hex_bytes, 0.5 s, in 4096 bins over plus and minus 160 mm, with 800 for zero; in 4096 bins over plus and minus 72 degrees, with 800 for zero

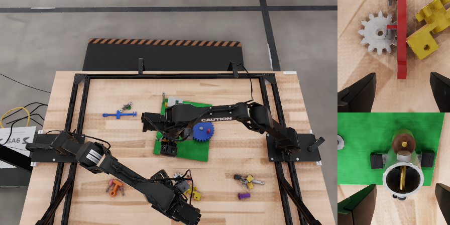R -11 941 322, -18 98 5, -13 2 -99, 52. L 13 980 120, 19 94 28, 58 12 -81, 46. Camera 1042, 0 91 42, 100 1 0

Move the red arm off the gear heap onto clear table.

8008008008008008005887D68028D27EB8217F6D3E
